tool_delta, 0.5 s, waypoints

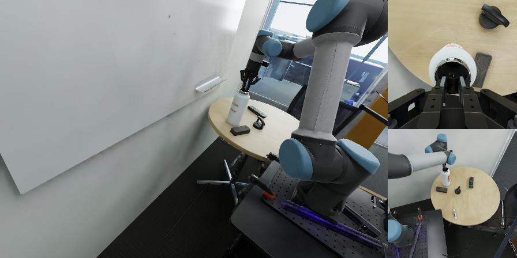R 389 369 1074, 0 100 0, 67 0 -74, 16. Camera 625, 12 56 82, 98 -20 0

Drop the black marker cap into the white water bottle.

R499500500500500500534
